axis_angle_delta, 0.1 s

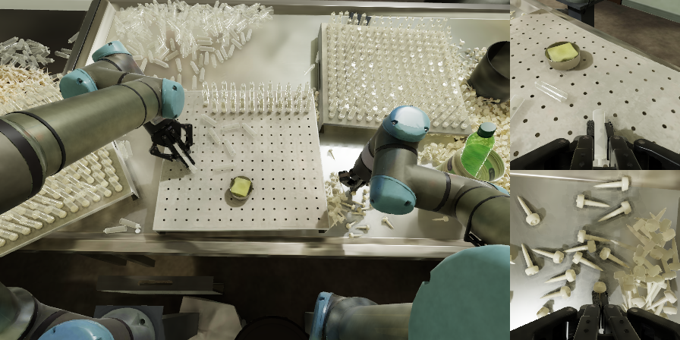R 388 -280 24, -1 1 -100, -5 100 1, 3. L 435 185 79, -51 -47 -71, -67 74 -1, 13. Camera 86 6 767, 43 -1 -90, 1 -100 1

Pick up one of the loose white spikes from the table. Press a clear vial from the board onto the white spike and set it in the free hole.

right position: 0.6 1.9 4.0; rotation: 0.37 0.05 -0.93 11.9; gripper: 0.0
left position: 0.0 -1.7 2.8; rotation: 0.04 -0.98 0.21 11.4; gripper: 0.0
